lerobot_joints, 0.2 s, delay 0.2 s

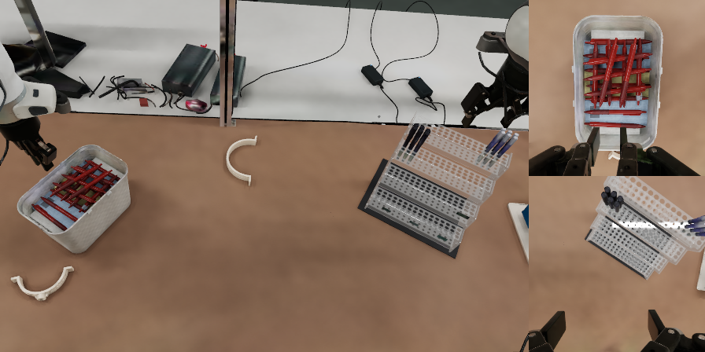R joints -2 7 -2 -81 1 84 -7, 564 -556 482, -6 0 -100, 5 -100 0, 87. L joints 1 4 -13 -111 0 114 21, 564 418 301, -1 -3 -100, -53 -85 3, 25. Camera -10 -6 1097, 57 -9 -82, -3 -100 9
{"right_j1.pos": -2.1, "right_j2.pos": 6.7, "right_j3.pos": -2.4, "right_j4.pos": -81.3, "right_j5.pos": 1.1, "right_j6.pos": 83.6, "right_j7.pos": -6.6, "right_grip.pos": 99, "left_j1.pos": 0.8, "left_j2.pos": 4.0, "left_j3.pos": -13.3, "left_j4.pos": -111.2, "left_j5.pos": 0.2, "left_j6.pos": 113.9, "left_j7.pos": 20.9, "left_grip.pos": 29}

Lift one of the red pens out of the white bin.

{"right_j1.pos": -2.1, "right_j2.pos": 6.7, "right_j3.pos": -2.4, "right_j4.pos": -81.3, "right_j5.pos": 1.1, "right_j6.pos": 83.6, "right_j7.pos": -6.6, "right_grip.pos": 99, "left_j1.pos": -0.1, "left_j2.pos": 5.1, "left_j3.pos": -14.2, "left_j4.pos": -116.0, "left_j5.pos": 3.0, "left_j6.pos": 120.2, "left_j7.pos": 27.6, "left_grip.pos": 29}
